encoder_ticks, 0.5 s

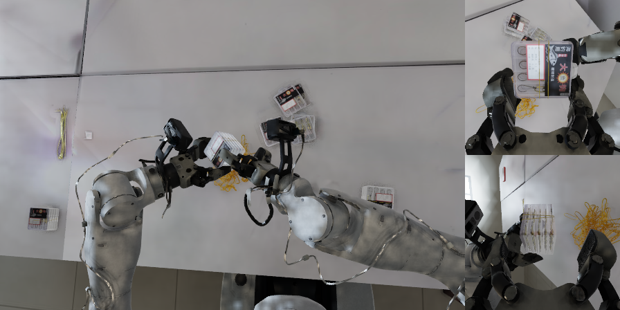R joints -43 -68 18 -108 29 42 -10, 401 142 215, 55 70 -45, 4 -56 -82, 107. L joints 89 -61 -96 -109 21 -34 -64, 393 191 197, 42 -77 -48, -68 -62 39, 75. Camera 302 27 916, 13 18 -98, 3 -98 -18
1561,1275,2258,819,2381,2523,1932,107,3063,1352,954,807,2286,1661,1321,75

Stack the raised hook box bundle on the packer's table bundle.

1358,1424,2357,645,2437,2492,1761,108,3194,1359,788,738,2311,1825,1320,35
